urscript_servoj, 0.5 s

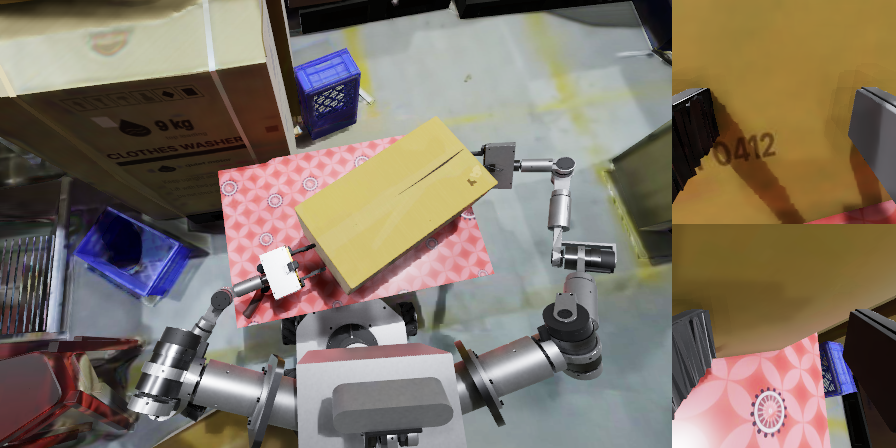R joints 132 -52 -78 -29 98 92 -141, 568 -393 142, 27 86 -44, 74 11 66, 72. L joints 98 95 -75 -112 -82 37 77, 284 115 137, 33 -94 -9, -94 -33 -5, 72. Camera 103 65 1116, 28 -2 -96, -7 -100 0
servoj([2.3101, -0.9070, -1.3622, -0.5100, 1.7045, 1.6013, -2.4652]) # right
rq_move(1) # right
servoj([1.7116, 1.6502, -1.3138, -1.9463, -1.4245, 0.6506, 1.3363]) # left
rq_move(0) # left

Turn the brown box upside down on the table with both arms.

servoj([2.1980, -0.9170, -1.3144, -0.6276, 1.7497, 1.5903, -2.4245]) # right
servoj([1.6323, 1.5618, -1.3103, -1.9286, -1.4313, 0.6613, 1.2415]) # left
